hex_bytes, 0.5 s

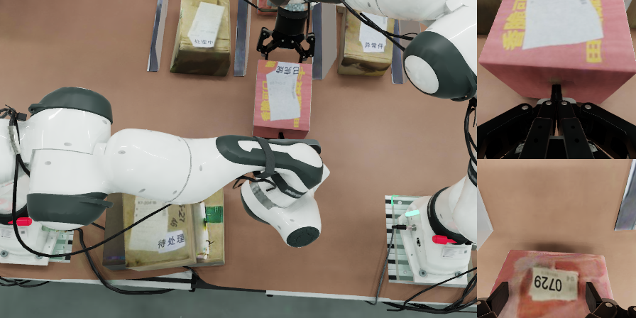R 129 1062 619, -8 89 -46, 99 5 -9, 89. L 121 1076 416, -6 57 82, 100 7 3, 1. Camera 1160, 1 95 31, 100 -1 0

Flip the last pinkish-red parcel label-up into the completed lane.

9BF7F972C7D47A479F0019BE8A199D83B8577E7FFE
